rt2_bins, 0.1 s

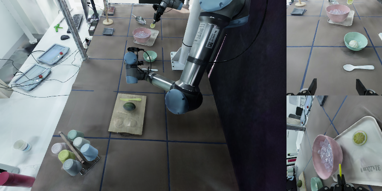R 301 -443 140, 48 59 -65, -41 -50 -76, 4. L 464 222 163, -1 -64 -77, -100 2 0, 87. Camera 366 1118 1010, 2 -57 -82, -100 -3 0

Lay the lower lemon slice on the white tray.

0 128 129 115 128 128 127 255 128 128 128 128 128 128 2
